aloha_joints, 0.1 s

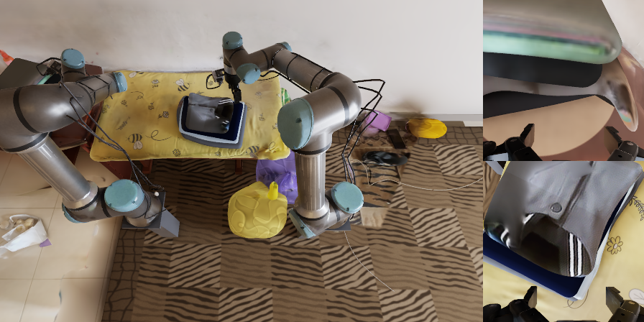R joints 118 -64 87 -113 -90 99, 515 19 203, 1 1 -100, 95 31 1, 88. L joints 102 -74 114 -150 -59 125, 528 781 215, 20 55 -81, 95 -31 2, 87. Camera -277 -23 1168, 42 0 -91, 1 -100 0
[1.772, -1.289, 1.981, -2.616, -1.037, 2.179, 1.00, 2.053, -1.116, 1.510, -1.970, -1.569, 1.734, 1.00]

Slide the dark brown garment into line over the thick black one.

[1.774, -1.272, 1.950, -2.583, -1.026, 2.144, 1.00, 2.053, -1.116, 1.510, -1.970, -1.569, 1.734, 1.00]
